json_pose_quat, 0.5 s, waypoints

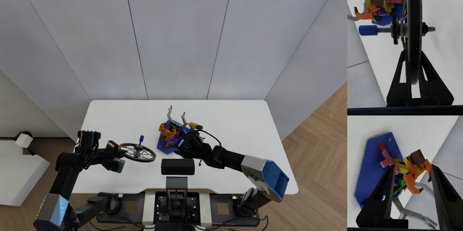R 208 19 178, 36 69 -63, 36 52 78, 44. L 163 230 221, 41 -55 -72, -71 30 -63, 12. Camera -139 4 951, 57 2 -82, 2 -100 -1
{"right": {"position": [0.208, 0.019, 0.178], "rotation": [0.087, 0.251, 0.867, 0.422], "gripper": 0.044}, "left": {"position": [0.163, 0.230, 0.221], "rotation": [0.043, -0.461, 0.806, -0.368], "gripper": 0.012}}

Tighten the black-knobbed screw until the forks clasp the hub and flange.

{"right": {"position": [0.222, -0.063, 0.194], "rotation": [-0.064, 0.457, 0.745, 0.482]}, "left": {"position": [0.208, 0.173, 0.307], "rotation": [0.000, -0.663, 0.647, -0.377], "gripper": 0.000}}
